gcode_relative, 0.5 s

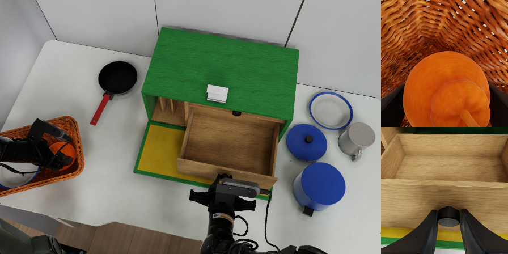R 279 -86 117, 87 3 -49, 3 -100 -1, 24. L 279 402 51, 33 -29 -90, -32 -93 18, 76. Camera 12 -48 990, 42 8 -91, 20 -98 0

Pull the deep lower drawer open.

T1 G91 G1 X-21.8 Y0.3 Z0.0 A0.0 B0.0 C0.0 S13.2
T2 G91 G1 X0.0 Y0.0 Z0.0 A0.0 B0.0 C0.0 S70.1
